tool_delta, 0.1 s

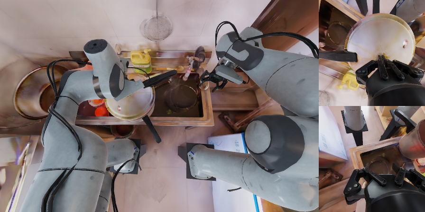R 287 676 312, -33 85 -40, -92 -19 36, 87. L -191 611 262, 0 100 -1, -86 -1 -52, 9. Camera 911, -2 96 28, 100 2 0

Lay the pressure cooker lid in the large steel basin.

R500500500500500500501 L498499499500499499491
